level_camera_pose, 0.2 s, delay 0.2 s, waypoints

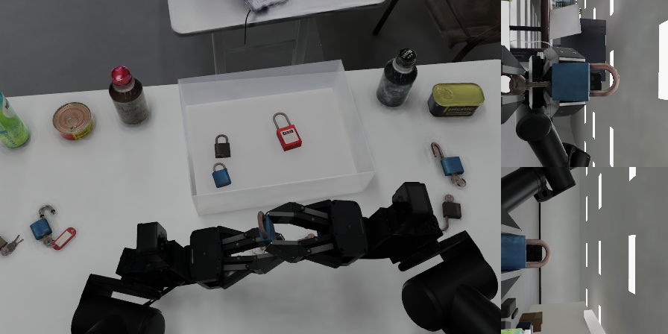R 34 636 250, -96 -27 -8, -8 0 100, 35. L 35 697 248, 96 -27 7, 8 2 -100, 20. Camera 870, 0 88 48, 100 0 0
R509659312404473492492500600035 L509674312596473507508502400020

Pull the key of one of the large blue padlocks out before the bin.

R511662317401489510510501599024 L507682313598483509509501400005
